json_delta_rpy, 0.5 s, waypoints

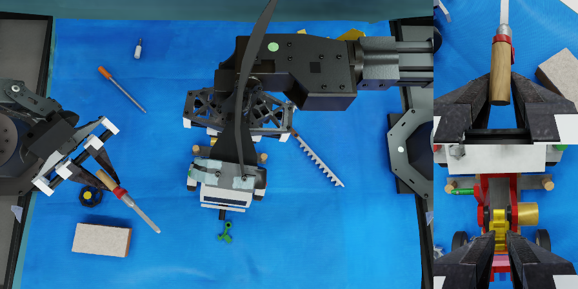R -6 -13 176, -10 1 -99, 14 99 0, 9. L -85 203 124, -60 -62 -50, -75 65 9, 13. Camera -136 20 657, 23 -1 -97, 1 -100 1

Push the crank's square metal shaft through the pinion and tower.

{"right": {"position": {"x": -4.2, "y": -1.0, "z": -0.2}, "rotation": {"roll": -0.2, "pitch": 0.9, "yaw": 0.6}, "grip": 0.00}, "left": {"position": {"x": 40.6, "y": -25.7, "z": 16.6}, "rotation": {"roll": 5.7, "pitch": 9.3, "yaw": 20.3}, "grip": 0.00}}
